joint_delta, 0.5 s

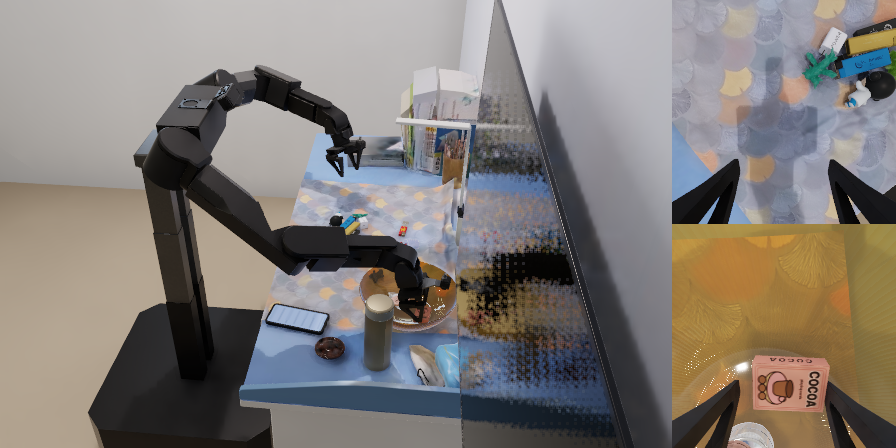R joints -58 15 68 -42 -70 -33 55, 633 -208 23, 31 -5 -95, -17 -98 0, 67. L joints 31 -70 -47 100 68 -16 -58, 389 357 129, 28 -24 -93, -65 -76 0, 68. Camera 534 -1550 1217, -8 82 -56, 100 10 0

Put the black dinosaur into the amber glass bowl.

R477563512272541340580507 L500500500500500500500501
